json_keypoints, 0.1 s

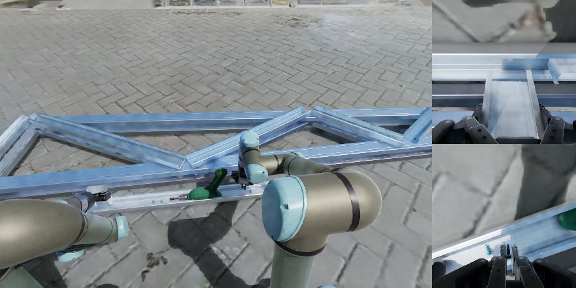R 516 -129 67, 0 0 -100, 26 96 0, 9. L 461 529 115, 70 6 -71, -8 100 0, 75. Camera -112 15 985, 71 -1 -71, -3 -100 -1
{"right": {"points": [515.7, -129.2, 187.4, 512.1, -143.6, 67.4, 519.9, -115.3, 67.3]}, "left": {"points": [377.1, 521.7, 199.7, 457.4, 576.0, 114.6, 465.2, 481.3, 114.5]}}

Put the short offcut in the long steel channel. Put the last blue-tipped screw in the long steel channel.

{"right": {"points": [515.9, -129.0, 179.9, 513.5, -139.1, 59.9, 518.8, -119.7, 59.9]}, "left": {"points": [376.3, 521.8, 189.1, 458.5, 556.3, 104.2, 463.1, 501.6, 104.2]}}
